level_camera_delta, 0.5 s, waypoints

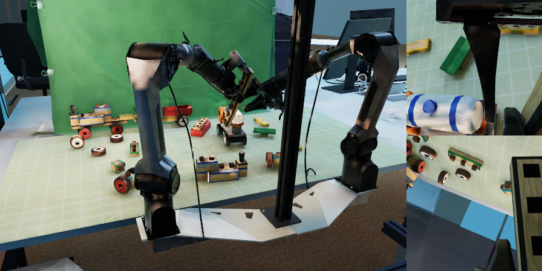R 139 300 1075, -86 51 -5, 29 40 -87, 51. L 117 264 1051, 63 61 48, 30 39 -87, 31. Camera 499, 0 36 93, 100 0 0

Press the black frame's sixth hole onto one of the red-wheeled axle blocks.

R514492523502507501501 L476512501502500509488
